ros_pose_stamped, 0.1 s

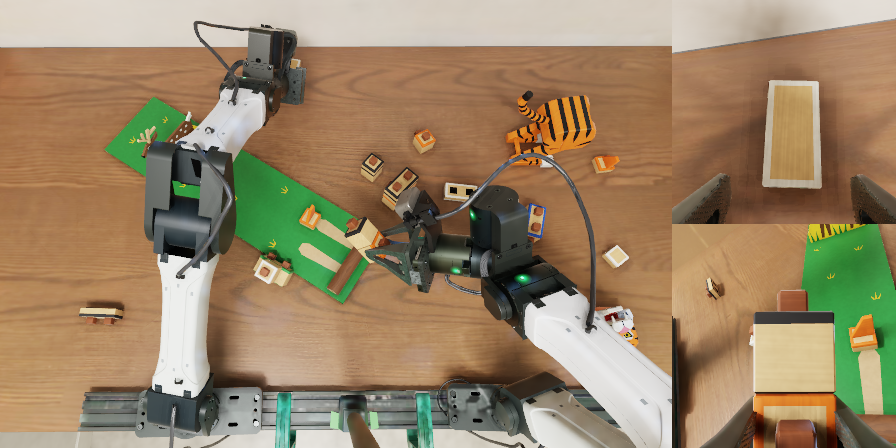R 239 -33 172, 23 88 -41, 84 -40 -38, 31. L 642 132 51, 70 -12 -70, -18 -98 -1, 59. Camera 65 33 784, 33 -1 -95, -1 -100 0
right_pose: {position: {x: 0.2392, y: -0.0326, z: 0.1718}, orientation: {x: -0.759, y: -0.359, z: -0.349, w: 0.417}}
right_gripper: {position: 0.0310}
left_pose: {position: {x: 0.6418, y: 0.1319, z: 0.0514}, orientation: {x: 0.920, y: -0.083, z: 0.383, w: 0.030}}
left_gripper: {position: 0.0588}

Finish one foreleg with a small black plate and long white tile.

right_pose: {position: {x: 0.2391, y: -0.0326, z: 0.1719}, orientation: {x: -0.759, y: -0.358, z: -0.349, w: 0.418}}
right_gripper: {position: 0.0000}
left_pose: {position: {x: 0.6551, y: 0.1281, z: 0.0340}, orientation: {x: 0.920, y: -0.089, z: 0.381, w: 0.036}}
left_gripper: {position: 0.0595}
